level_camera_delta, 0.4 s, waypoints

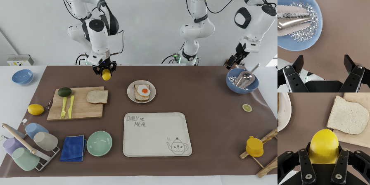R -195 727 672, -3 100 3, -95 -2 -31, 53. L 587 682 713, 0 100 0, -85 0 -52, 84. Camera 889, 1 80 60, 100 -1 0

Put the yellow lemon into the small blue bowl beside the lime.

R314495506497510496460 L500500500500500500501
